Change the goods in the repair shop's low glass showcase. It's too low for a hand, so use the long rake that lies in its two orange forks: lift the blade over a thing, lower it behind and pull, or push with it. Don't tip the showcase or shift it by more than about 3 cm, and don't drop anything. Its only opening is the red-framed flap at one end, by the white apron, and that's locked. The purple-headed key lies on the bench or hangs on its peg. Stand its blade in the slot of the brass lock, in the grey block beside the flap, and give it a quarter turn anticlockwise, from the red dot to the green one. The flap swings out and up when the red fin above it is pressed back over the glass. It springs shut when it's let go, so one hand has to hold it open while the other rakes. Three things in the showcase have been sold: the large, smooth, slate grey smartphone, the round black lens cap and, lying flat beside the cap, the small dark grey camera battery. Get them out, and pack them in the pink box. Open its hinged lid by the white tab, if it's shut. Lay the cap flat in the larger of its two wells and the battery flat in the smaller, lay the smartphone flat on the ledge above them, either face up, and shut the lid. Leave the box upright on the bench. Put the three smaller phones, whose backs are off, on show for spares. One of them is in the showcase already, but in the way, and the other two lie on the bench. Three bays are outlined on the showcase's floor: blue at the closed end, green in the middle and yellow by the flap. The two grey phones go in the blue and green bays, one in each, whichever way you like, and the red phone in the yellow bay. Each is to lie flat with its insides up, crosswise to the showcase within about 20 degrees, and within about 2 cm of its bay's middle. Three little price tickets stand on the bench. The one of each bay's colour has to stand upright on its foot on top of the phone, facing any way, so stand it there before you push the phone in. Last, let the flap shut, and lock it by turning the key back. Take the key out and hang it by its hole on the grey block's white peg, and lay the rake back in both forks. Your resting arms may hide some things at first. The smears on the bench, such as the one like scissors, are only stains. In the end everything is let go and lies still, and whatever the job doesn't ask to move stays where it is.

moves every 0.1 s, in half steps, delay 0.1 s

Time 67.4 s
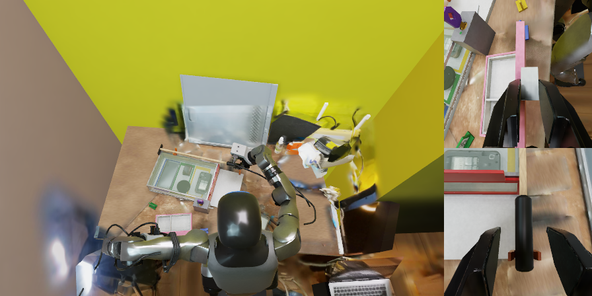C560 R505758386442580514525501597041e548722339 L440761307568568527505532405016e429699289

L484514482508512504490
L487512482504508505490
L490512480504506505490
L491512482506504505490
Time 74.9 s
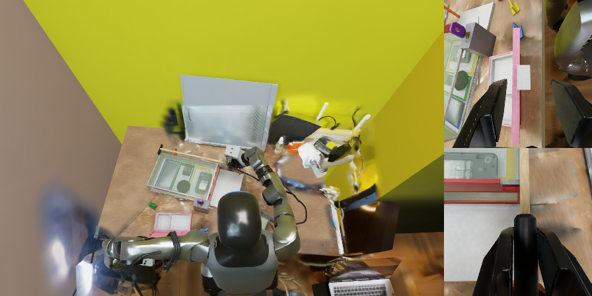C560 R499764388441580514525501597018e539721339 L435758300569565532497548412042e429698288

hold
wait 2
R502490499
R503478498501500502490
R506468498
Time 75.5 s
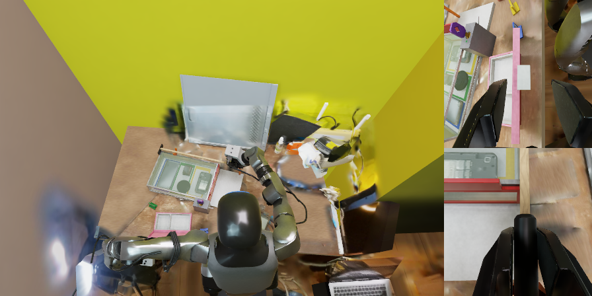C560 R499764388442580514526502597018e540721339 L435758300569565532497548412042e429698288

R503464498504498505490
R500464497
R500462497500500507490
R499468496499500506490
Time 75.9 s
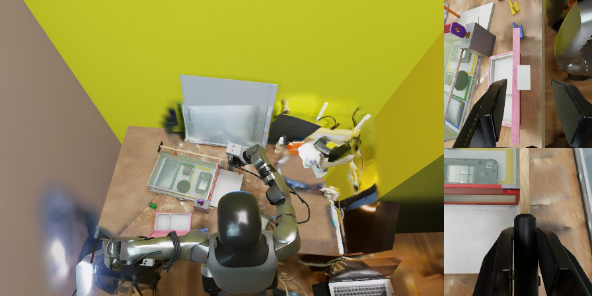C560 R500759388441579515525500597018e543721339 L435758300569565532497548412042e429698288

R508476491
R516486485
R524488482
R523488480
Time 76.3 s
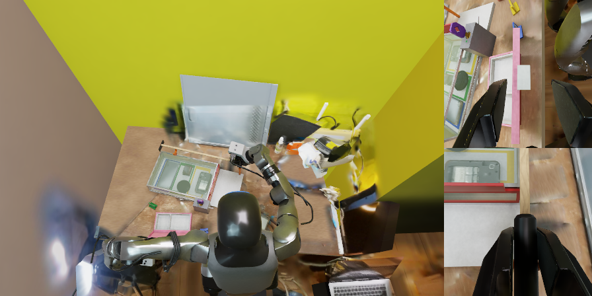C560 R503756386440579515526500597018e547722339 L435758300569565532497548412042e429698288

R523488480
R523488480
R523488480
R518490487
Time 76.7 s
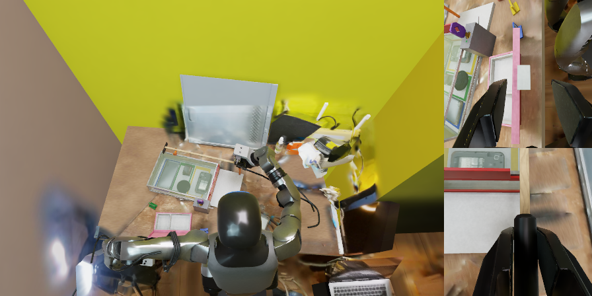C560 R508755383440579515525501597018e553724337 L435758299569565532497548412042e429698288

R516490485
R521492484
R527492482498500501490
R527490482
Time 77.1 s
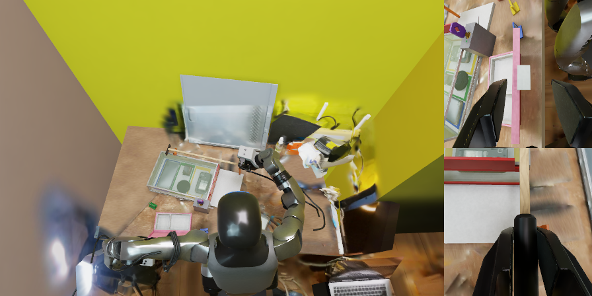C560 R511754380440579515525501597018e557725335 L435758299569565532497548412042e429698288

R526490481
R526492481
R527490482
R520490487
